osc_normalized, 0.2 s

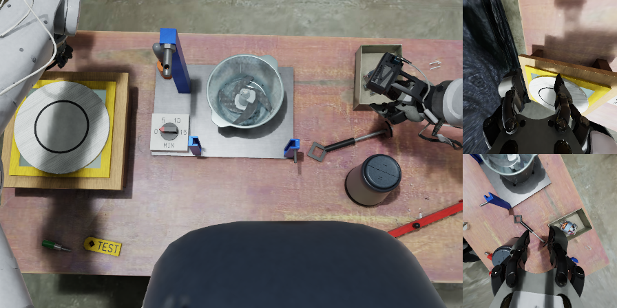R 461 -271 208, 28 50 -82, 87 -50 0, 37. L 540 434 179, 0 41 -91, 0 -91 -41, 59. Camera 188 23 1067, 17 0 -98, 3 -100 0

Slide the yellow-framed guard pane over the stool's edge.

[0.000, 0.000, 0.000, 0.000, 0.000, 0.000, 0.37, -0.008, 0.001, -0.132, 0.000, 0.000, 0.000, 0.01]
